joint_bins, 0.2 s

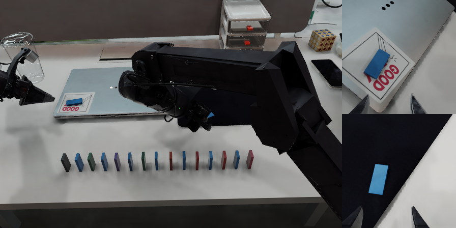R joints 46 143 128 -83 44 108, 396 -48 62, 43 -55 -72, -83 -56 -6, 46. L joints 21 133 111 -67 51 67, 471 341 82, 27 -72 -64, -76 -57 31, 40. Camera -100 35 520, 74 -2 -68, -5 -100 -3

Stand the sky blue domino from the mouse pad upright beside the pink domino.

131 146 147 119 144 128 140 126 141 144 122 133 157 122
